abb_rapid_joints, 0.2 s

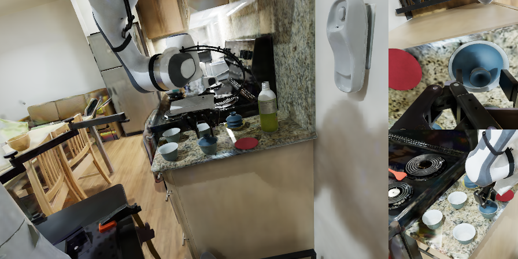R joints 2 27 19 -126 -16 158 -18, 532 229 77, 8 8 -99, -76 65 0, 50. Camera 229 -386 393, 36 85 -38, 85 -47 -23
MoveAbsJ [2.2,26.8,18.9,-126.3,-15.6,157.6,-17.9], vmax, fine, tool0;
g_MoveTo 50.3;

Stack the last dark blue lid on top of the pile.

MoveAbsJ [1.9,27.4,19.2,-125.6,-15.3,157.2,-18.3], vmax, fine, tool0;
g_MoveTo 9.8;
